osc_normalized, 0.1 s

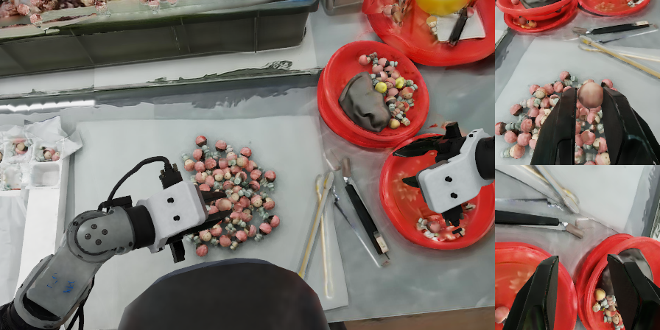R 230 -246 122, 26 54 -80, 87 23 44, 35. L 218 10 124, 18 -85 -50, -98 -15 -10, 17. Camera 98 -4 675, 29 -5 -95, -17 -99 0

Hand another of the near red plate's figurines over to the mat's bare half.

[-0.004, -0.021, -0.013, -0.032, -0.001, 0.013, 0.13, -0.009, 0.034, -0.020, 0.001, 0.019, 0.015, 1.00]
